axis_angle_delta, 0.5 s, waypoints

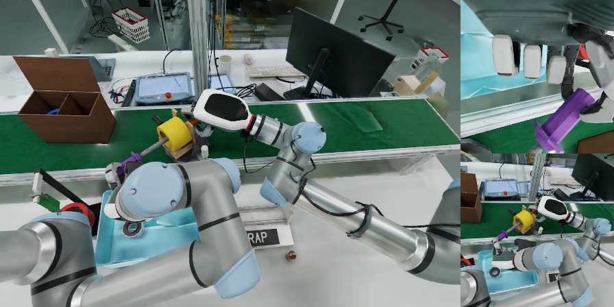R 642 121 271, 7 71 -70, 56 55 62, 23, tips 27 93 188, 29 133 192, 32 113 125, 3 132 142, -23 143 118. L 451 301 273, 82 57 -8, -6 -6 -100, 26, tips -19 98 192, -22 138 198, -19 114 125, -3 124 104, 16 127 84. Camera 154 25 818, 56 -4 -83, 1 -100 6

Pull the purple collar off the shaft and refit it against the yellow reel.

right position: 0.0 0.0 0.0; gripper: 0.0; thumb: 0.0 -0.1 0.0; index: 0.0 0.0 0.0; middle: 0.0 0.0 0.0
left position: 1.0 -0.7 0.1; rotation: 0.04 0.07 1.00 0.1; gripper: 0.0; thumb: 0.0 -0.1 0.1; index: 0.0 0.0 0.0
